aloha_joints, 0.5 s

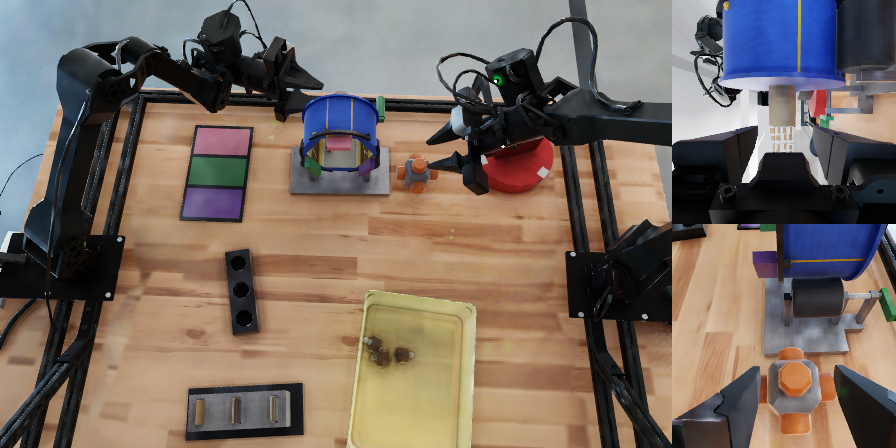R joints -48 87 42 -7 -35 -36, 201 -153 113, 0 76 -64, 100 0 0, 42. L joints 57 137 72 66 75 -90, 307 54 123, -32 -95 0, 0 0 -100, 49. Camera -232 -10 863, 37 3 -93, 4 -100 -1
[0.992, 2.391, 1.249, 1.154, 1.313, -1.579, 0.62, -0.844, 1.521, 0.741, -0.116, -0.604, -0.628, 0.53]

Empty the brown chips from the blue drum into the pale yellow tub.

[0.981, 2.392, 1.252, 1.150, 1.302, -1.572, 0.63, -0.861, 1.481, 0.746, -0.170, -0.615, -0.644, 0.65]
